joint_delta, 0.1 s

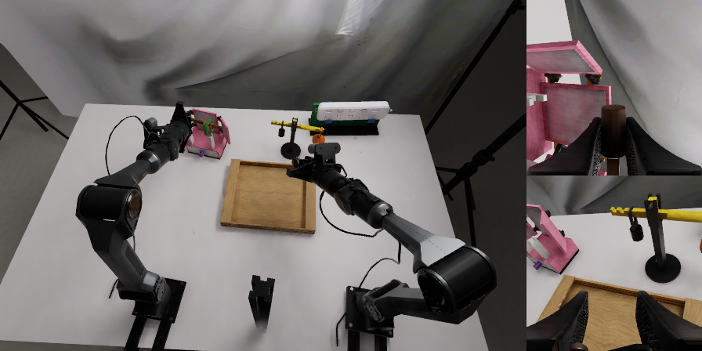R joints 29 79 -42 -7 -3 28, 356 -94 216, 74 45 -50, 32 -89 -33, 35. L joints 3 105 -63 -9 -12 -76, 510 269 202, 91 -2 -42, 41 -12 90, 17. Camera -119 -6 930, 51 2 -86, 5 -100 0

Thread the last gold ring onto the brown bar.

R466443511508610469501 L524518556544364440483
